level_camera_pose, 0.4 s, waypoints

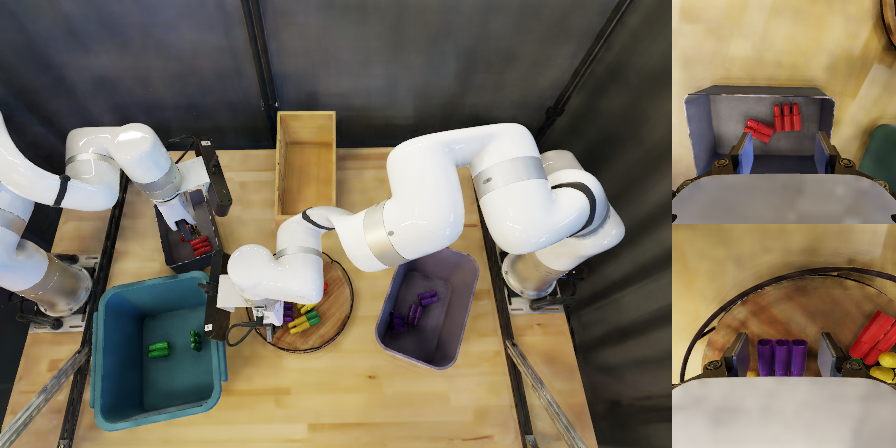R -144 950 238, 0 100 -1, -2 1 100, 61. L -335 868 418, 0 100 0, 37 0 -93, 59. Camera 991, -1 90 43, 100 1 0
R464737309500600499498501600061 L416717355500600500537500407059

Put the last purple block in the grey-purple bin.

R464738309500600499497501600009 L416717355500600500537500407060
